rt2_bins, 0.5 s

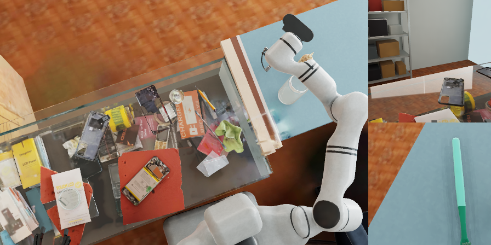R 479 -335 42, 20 -21 -96, -88 -47 -8, 10. L 201 478 117, 85 -40 -34, -42 -91 0, 62. Camera 157 100 1252, 19 -7 -98, -35 -94 0

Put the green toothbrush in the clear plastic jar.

0 129 129 148 140 125 121 255 128 128 128 128 128 128 0
